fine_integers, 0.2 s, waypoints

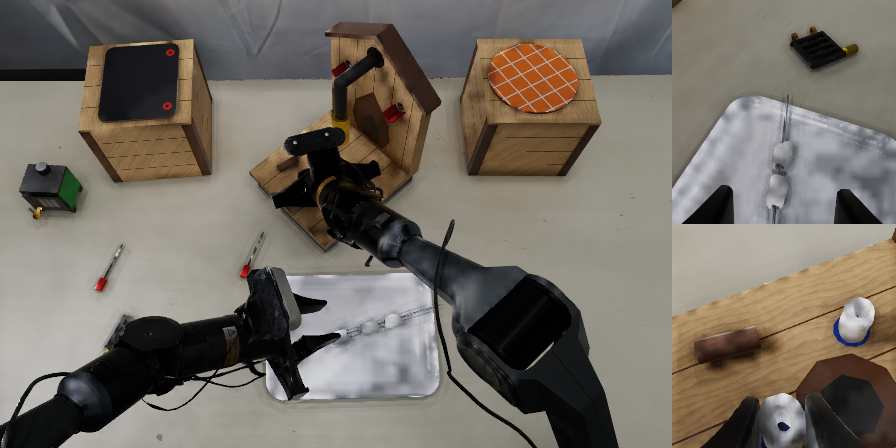R 473 43 95, 69 26 -67, 34 -94 0, 18. L 212 28 152, 31 -78 -54, -93 -36 0, 38. Camera 4 6 852, 45 0 -89, 0 -100 -1
47255,4315,9521,-27077,-4805,-11972,1770,21225,2824,15171,19537,-13327,10660,3810

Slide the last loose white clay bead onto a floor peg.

47234,4217,9320,-27071,-4841,-11912,1366,21227,2830,15148,19550,-13325,10647,3906
